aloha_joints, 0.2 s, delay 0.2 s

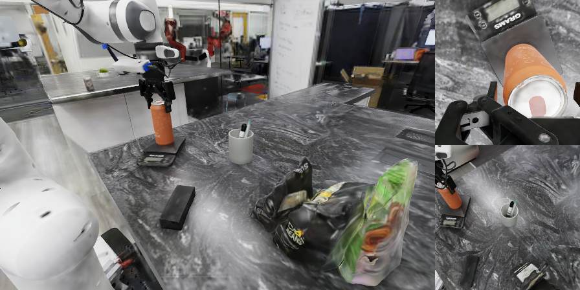R joints 9 -13 21 -122 5 110 20, 421 258 157, 0 0 -100, -10 99 0, 87. Camera 11 -383 385, 66 60 -45, 66 -75 -4
[0.152, -0.225, 0.362, -2.131, 0.088, 1.924, 0.348, 1.00]

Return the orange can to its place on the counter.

[0.152, -0.229, 0.361, -2.132, 0.088, 1.921, 0.343, 0.54]
